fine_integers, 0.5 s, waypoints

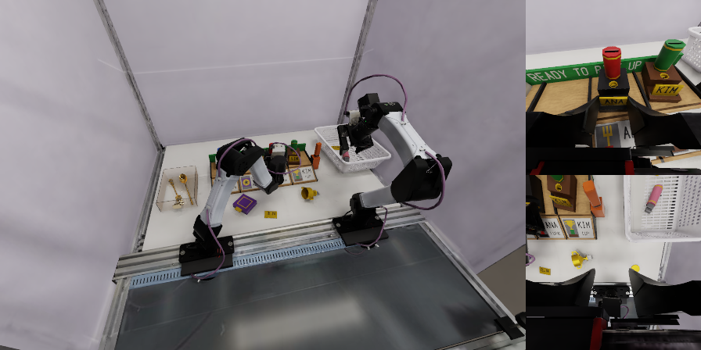R 210 -317 229, 56 0 -83, 1 -100 0, 70. L 378 -37 84, 99 -15 -6, -15 -99 -2, 53. Camera -432 176 756, 72 -14 -68, -19 -98 0
20964,-31730,22864,30044,99,9163,7003,37757,-3671,8410,22192,-1830,20869,5339

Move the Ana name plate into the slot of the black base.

20962,-31731,22879,30041,100,9170,7050,37710,-3479,8372,22083,-1808,20684,1214
